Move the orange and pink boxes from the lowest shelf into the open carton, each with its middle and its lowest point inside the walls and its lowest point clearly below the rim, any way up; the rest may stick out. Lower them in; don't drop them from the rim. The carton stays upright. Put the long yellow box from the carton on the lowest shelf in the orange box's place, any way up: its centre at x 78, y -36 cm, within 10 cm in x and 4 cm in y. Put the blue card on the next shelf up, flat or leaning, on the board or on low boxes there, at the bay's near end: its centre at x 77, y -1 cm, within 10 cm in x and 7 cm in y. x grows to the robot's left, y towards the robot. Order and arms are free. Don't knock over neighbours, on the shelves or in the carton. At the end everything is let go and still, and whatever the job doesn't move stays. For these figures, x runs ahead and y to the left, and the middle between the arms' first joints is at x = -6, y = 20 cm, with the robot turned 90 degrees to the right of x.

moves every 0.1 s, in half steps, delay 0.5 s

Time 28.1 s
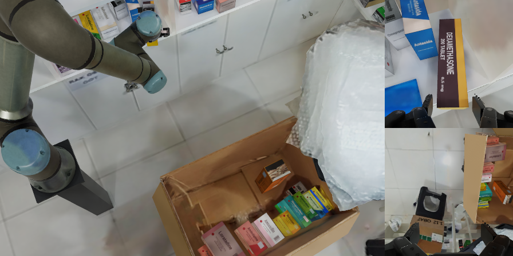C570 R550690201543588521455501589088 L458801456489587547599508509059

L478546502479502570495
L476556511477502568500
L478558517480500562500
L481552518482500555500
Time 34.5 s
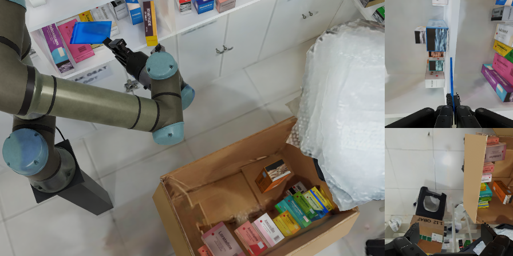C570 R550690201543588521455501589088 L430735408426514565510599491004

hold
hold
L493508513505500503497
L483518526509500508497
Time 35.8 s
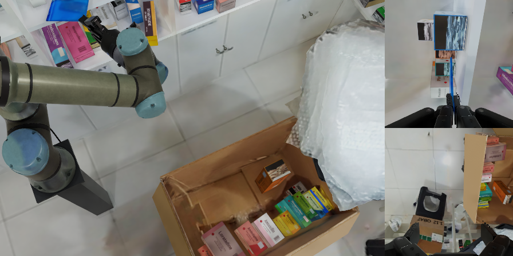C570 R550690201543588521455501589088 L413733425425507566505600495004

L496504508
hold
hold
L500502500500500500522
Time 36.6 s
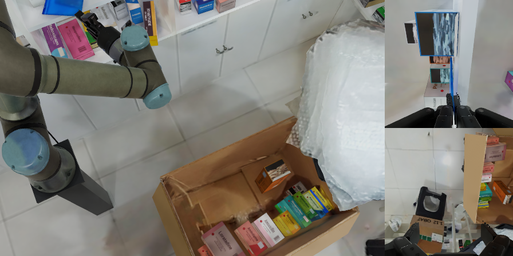C570 R550690201543588521455501589088 L407739434425500566500600500004

hold
hold
hold
L514500489
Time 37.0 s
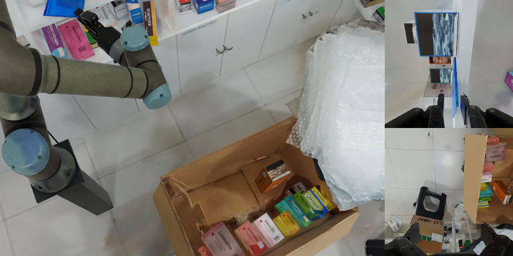C570 R550690201543588521455501589088 L407739434425500566500600500026

L527500476
L551504455
L562508443
L554532442490504490500
L533552451479506483500
L506578465466510473500
L492588473464510470500
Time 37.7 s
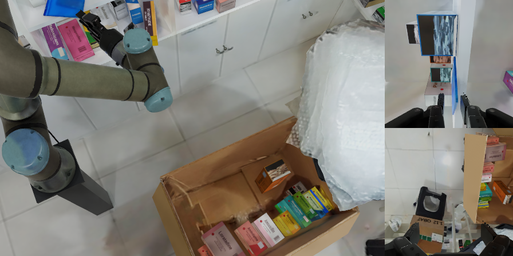C570 R550690201543588521455501589088 L410739431425500566500600500026

L481598479460512465500
L481598479461512467500
L477594487460512468500
L474588493461510470500
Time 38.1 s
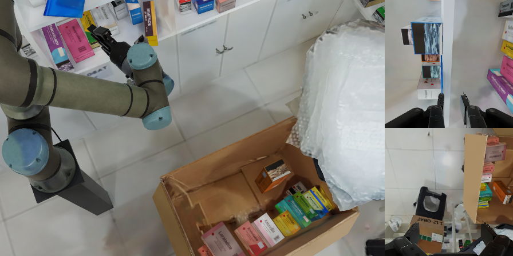C570 R550690201543588521455501589088 L418746421427511568507599492026

L468580505463510468506
L466576509467510470506
L460570521467510470514
L457568526466510473509
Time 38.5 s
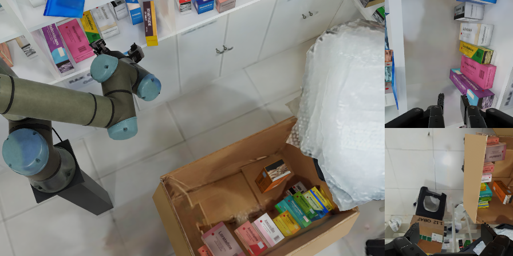C570 R550690201543588521455501589088 L416763417438542566526591467026

L453566537464512470517
L451566541461512470510
L448564551469510473512
L450564557478506482500
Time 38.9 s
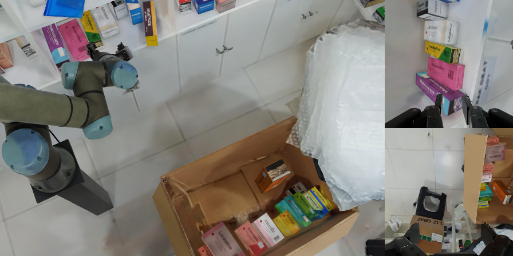C570 R550690201543588521455501589088 L410778418453567557540574446031

L455560563491502492500
L461556566
L472542555
L478532543
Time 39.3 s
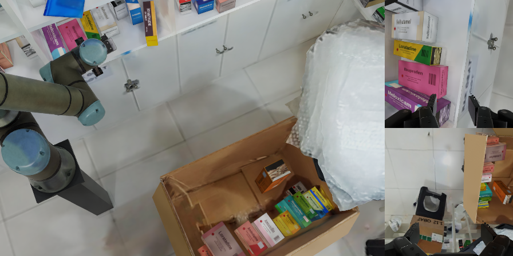C570 R550690201543588521455501589088 L402790424471586542547551428048

L490514520
L495506509
hold
hold
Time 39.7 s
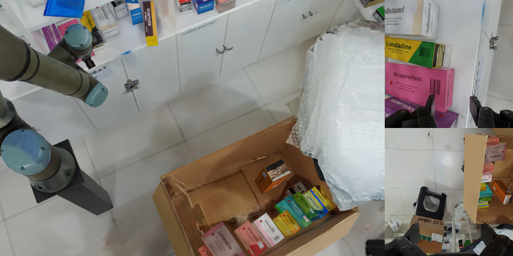C570 R550690201543588521455501589088 L394800435477590537549544424052

L495514509
L490526520
L487536525
L490534523
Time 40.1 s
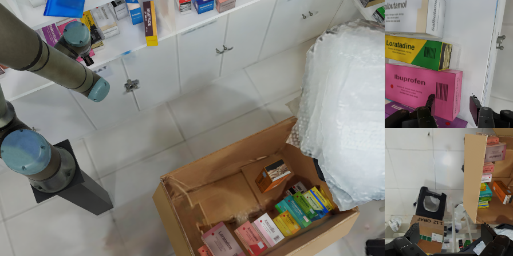C570 R550690201543588521455501589088 L392803439477590537549544424052

L493526513
L496518508
L498512501
L498512501
L506508488
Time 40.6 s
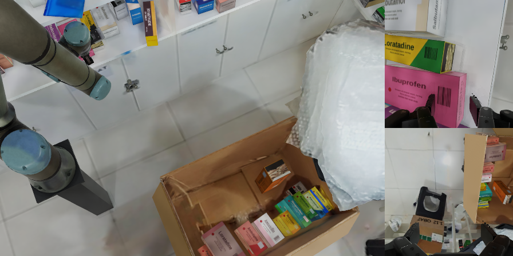C570 R550690201543588521455501589088 L391807442477590537549544424052

L513504477
L520502464
L520500461
L522500460
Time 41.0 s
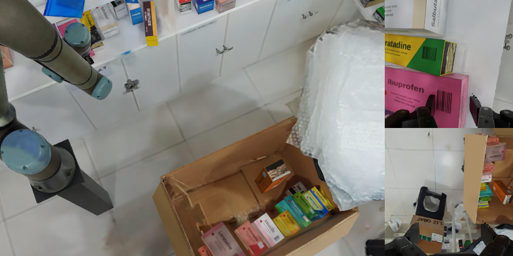C570 R550690201543588521455501589088 L390810444477590537549544424052

L520500461
L520500461
L520500461
L520500464
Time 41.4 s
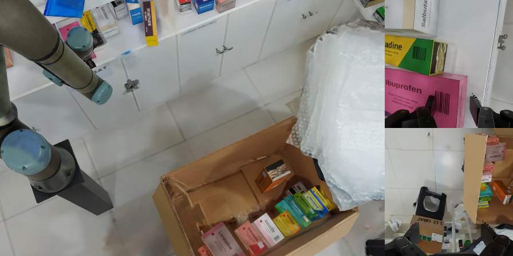C570 R550690201543588521455501589088 L393811440477590537549544424052

L518500468
L510492477
L506482485
L501484494
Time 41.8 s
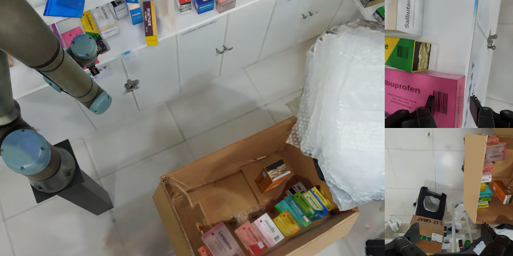C570 R550690201543588521455501589088 L396811433477590537549544424052

L500492497
hold
hold
L498502501508498507500
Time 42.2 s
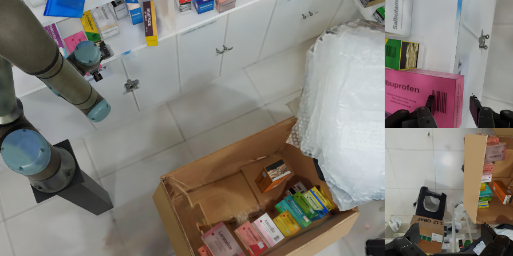C570 R550690201543588521455501589088 L399810427477590537549544424052

L498504501515496513500
L500506500528492523500
L500508500538490529500
L500508500547488537500
L498508501551486539500
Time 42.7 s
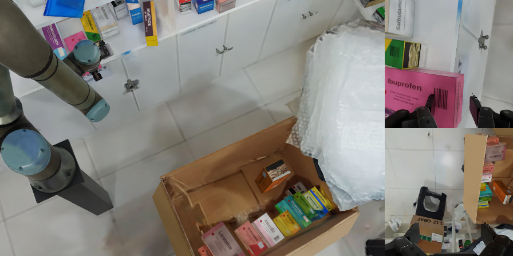C570 R550690201543588521455501589088 L400809427477590537549544425052

L498506501551486539505
L500504503547488534505
L500504503542490534500
L498504504537490532500
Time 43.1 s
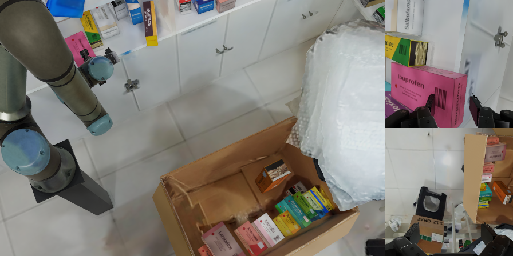C570 R550690201543588521455501589088 L400810427462577551544564437052

L497504505533492530500
L493502508531492527500
L492502509528492526495
L493500511528492526495
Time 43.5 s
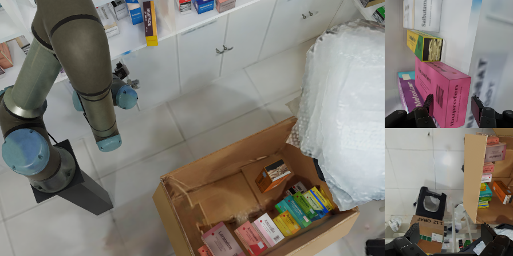C570 R550690201543588521455501589088 L399811427442547566530588464057

L492500509523494523494
L493500508520496520500
L495502504510498510460
L498502501504500505460
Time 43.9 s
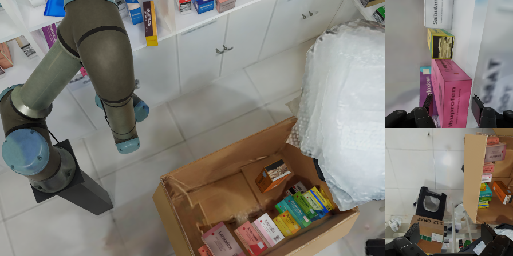C570 R550690201543588521455501589088 L398811428432521570514598485057

L499500498500500500460
L500500500500500500464
L500500500500500500467
L500502500500500500467
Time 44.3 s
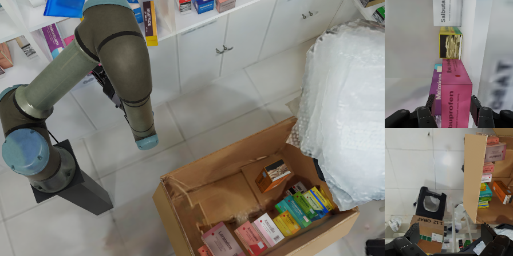C570 R550690201543588521455501589088 L397811430428501569501600499051

L500500500500500500467
hold
hold
hold
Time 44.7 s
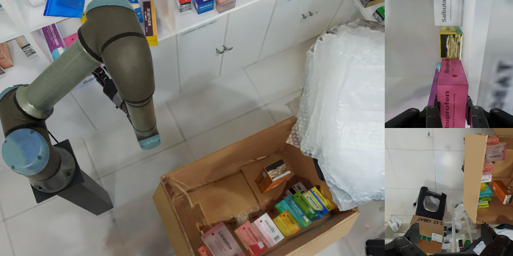C570 R550690201543588521455501589088 L397811430428500569500600500033

hold
L506490488
L513480477
L518474468
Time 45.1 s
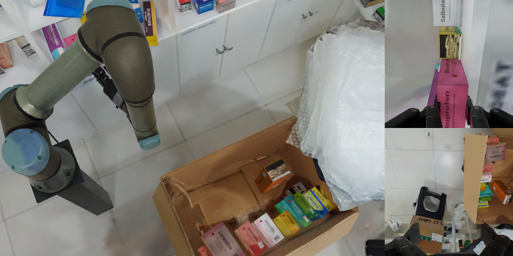C570 R550690201543588521455501589088 L397811430428500569500600500033

L518474471
L511484481
L505492493
hold
hold
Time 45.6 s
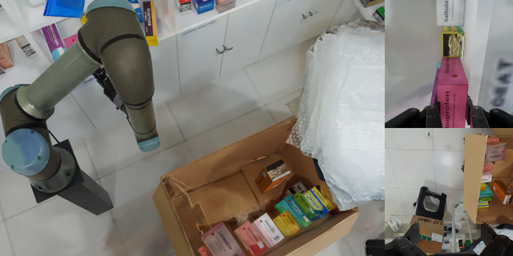C570 R550690201543588521455501589088 L398809427428500569500600500033

L506488488496500498490
L513474477492500496490
L525446455484500492490
L536430442480500490490
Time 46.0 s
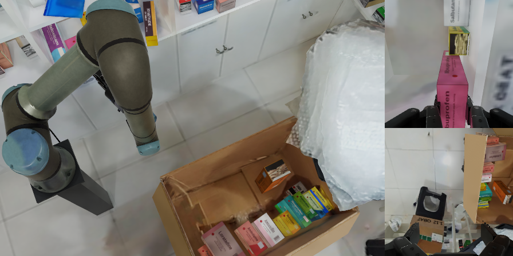C570 R550690201543588521455501589088 L400806424428500569500600500033

L553412431473502488490
L565406431469504486490
L583402440462512487490
L593404447457520488490
L602410458456526489490
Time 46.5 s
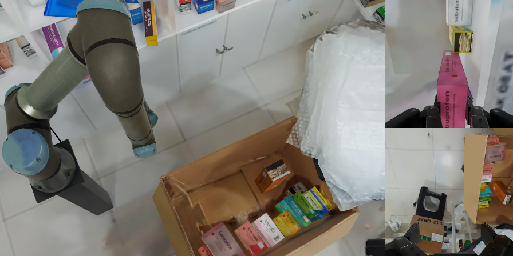C570 R550690201543588521455501589088 L403800419428507569503600493033

L604410461456526489490
L607412462456526489490
L608412459456526489490
L609416451457526490490
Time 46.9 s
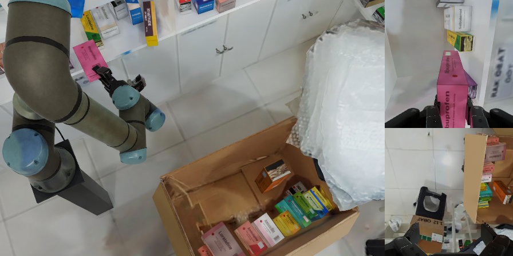C570 R550690201543588521455501589088 L415783408432526569510596473033

L609420445459524489490
L608426433459524489490
L606430427459524489490
L606438417464526496490
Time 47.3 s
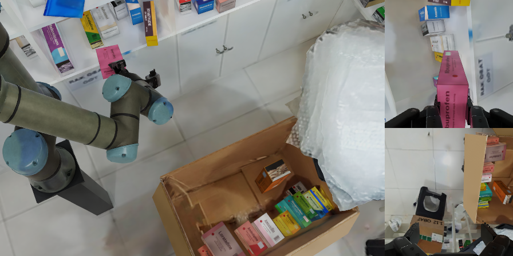C570 R550690201543588521455501589088 L434767400446550568509584446033

L603442414467528500490
L601448408472528504490
L597450404472528507490
L595456398474528505490
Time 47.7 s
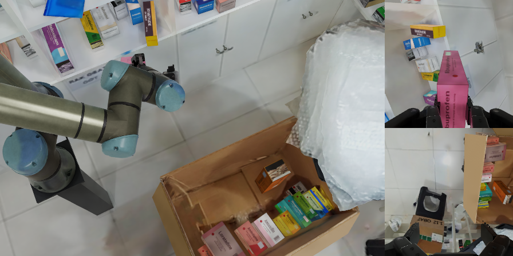C570 R550690201543588521455501589088 L453753390460570559504566425033

L595458395474528505490
L591464393477528506490
L592466390477528506490
L589470390477526506490
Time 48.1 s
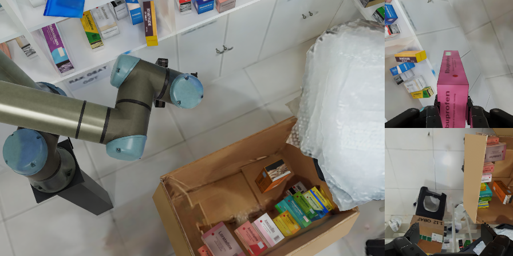C570 R550690201543588521455501589088 L471743375469581550490549413033

L591468389477526506490
L589468387478526507490
L589470387477526506490
L589482387475528507490
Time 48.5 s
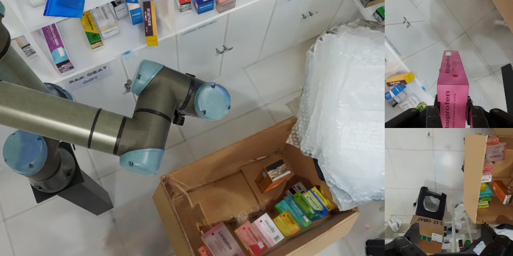C570 R550690201543588521455501589088 L488735356474587541473534410033

L589492387474530505490
L585526391475530507490
L579554397475528504490
L559598423485516504490
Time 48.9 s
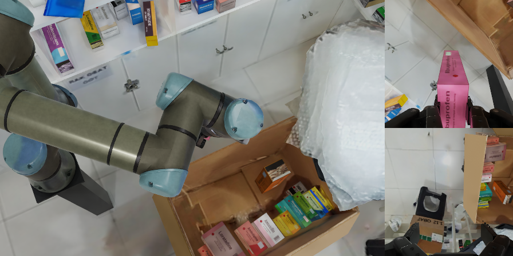C570 R550690201543588521455501589088 L504730336477592532457520412033

L544618445493506501490
L522640473
L512644486
L502646496
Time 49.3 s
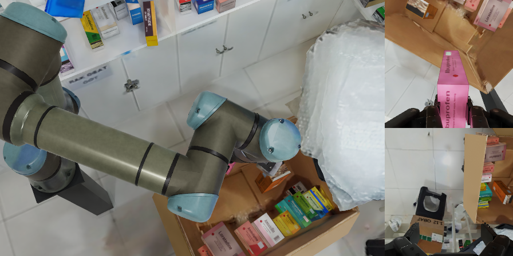C570 R550690201543588521455501589088 L520730316478595521442505419033

L500646497
L499646498
L499646498
L499644498
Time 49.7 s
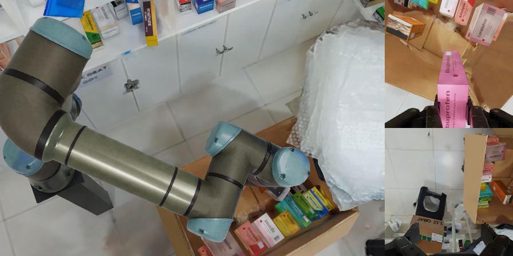C570 R550690201543588521455501589088 L527751307478596518438500422033

L499644498
L499624498
L499606498
L500574497
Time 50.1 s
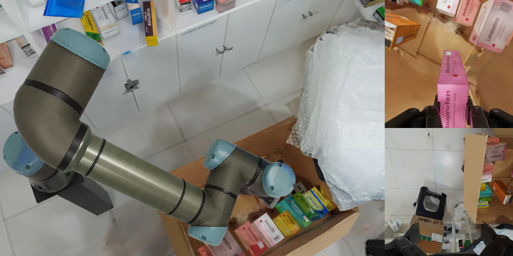C570 R550690201543588521455501589088 L527777307478596518438500422033

L499558498
L499542498
L499542498
L500538500
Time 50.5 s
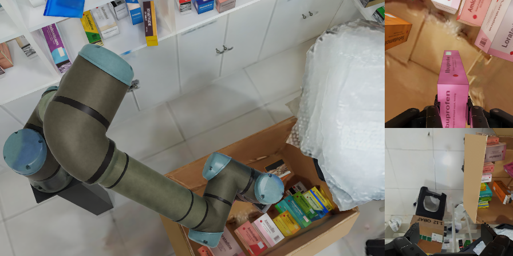C570 R550690201543588521455501589088 L527801307478596518438500422033

L500538500
L500524500
L499512498
hold
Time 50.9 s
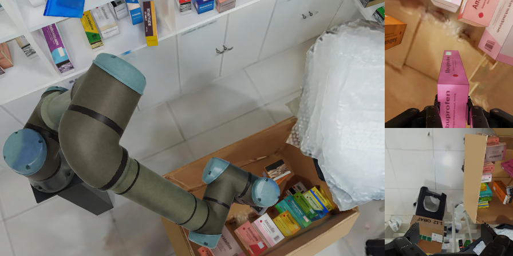C570 R550690201543588521455501589088 L527811306478596518438500422033

hold
L500502500500502500529
L500502500500502500529
L500502500500500500529
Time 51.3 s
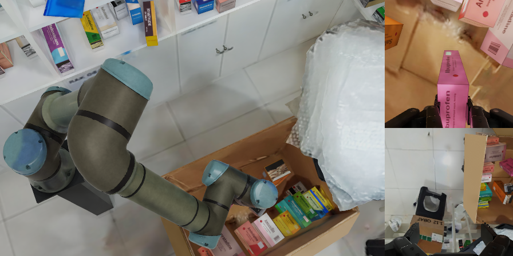C570 R550690201543588521455501589088 L527817306478596518438500422033

L500502500500500500522
L500502500500500500510
hold
hold
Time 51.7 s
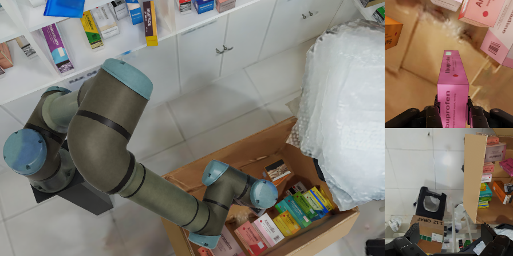C570 R550690201543588521455501589088 L527817306478596518438500422037

hold
L503482498
L508462494
L514422489
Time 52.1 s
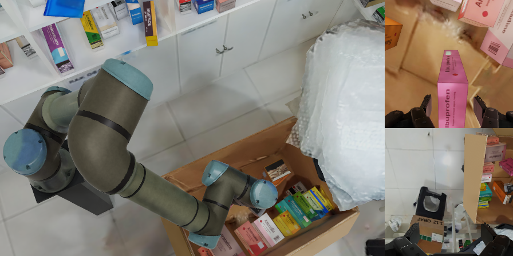C570 R550690201543588521455501589088 L527817306478596518437500422062

L519398485
L513370487500500500510
L507358489500500500510
L501350492499500498517
L499350493499500498508
L498364494499500498513
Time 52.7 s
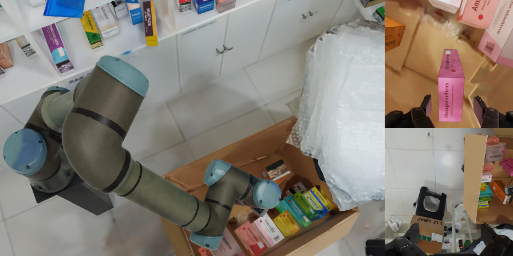C570 R550690201543588521455501589088 L529809305478596518437500422062

L499376496500500500507
L499410496500500500508
L500434497
L500468497
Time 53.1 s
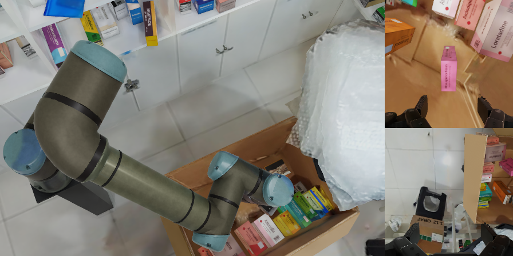C570 R550690201543588521455501589088 L529785304477596518437500422076

L502482499
L500494500
L500494500
hold
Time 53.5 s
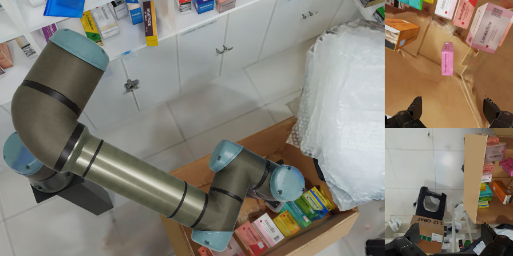C570 R550690201543588521455501589088 L529765303477596518437500422086

hold
hold
hold
hold
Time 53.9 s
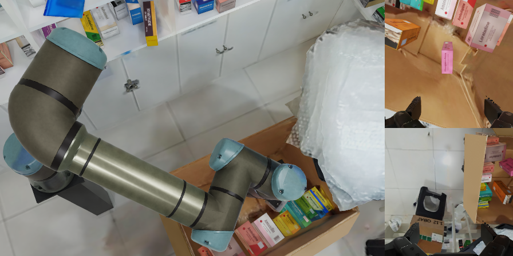C570 R550690201543588521455501589088 L529762303477596518437500422088

hold
hold
hold
hold
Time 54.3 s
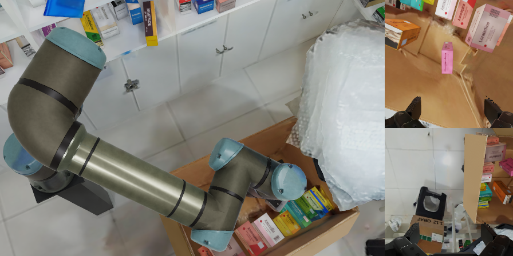C570 R550690201543588521455501589088 L529762303477596518437500422088

hold
hold
hold
hold
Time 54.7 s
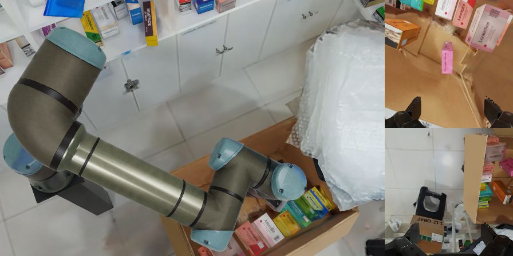C570 R550690201543588521455501589088 L529762303477596518437500422088

done
